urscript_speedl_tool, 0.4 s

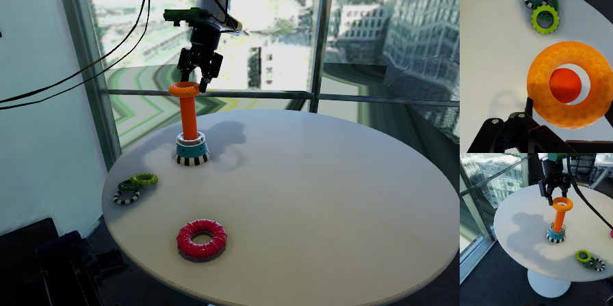R -107 205 763, -30 90 -30, -71 0 70, 77. Camera 410, -1 47 88, 100 2 0

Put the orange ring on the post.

speedl(in_tool([-0.014, -0.001, 0.028, 0.00, 0.00, 0.00]), a=5)
rq_move(146)
